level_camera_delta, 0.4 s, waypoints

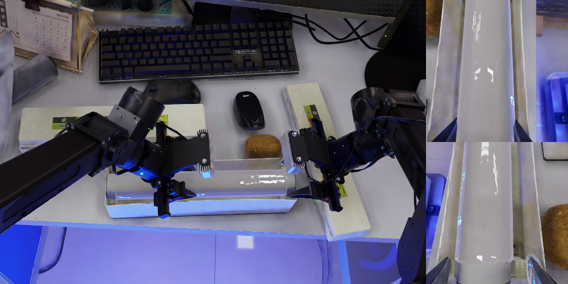R 206 776 375, -64 77 -6, -9 0 100, 61. L 23 777 359, 65 76 4, 7 0 -100, 43. Camera 848, 7 87 49, 100 -8 0

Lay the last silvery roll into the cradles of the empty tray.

R507510499499499494499 L498511501501499498457
